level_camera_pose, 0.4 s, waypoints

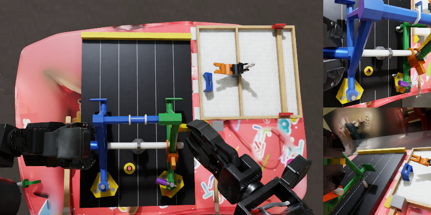R 120 704 50, -52 52 67, 4 80 -59, 12. L -95 771 23, 49 87 0, 1 0 -100, 21. Camera 858, 8 99 14, 100 -8 0
R530676263448552567504580441012 L476693256549587500501500400021

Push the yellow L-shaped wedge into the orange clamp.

R530677262448552567504580441000 L476693256549587500501500400004
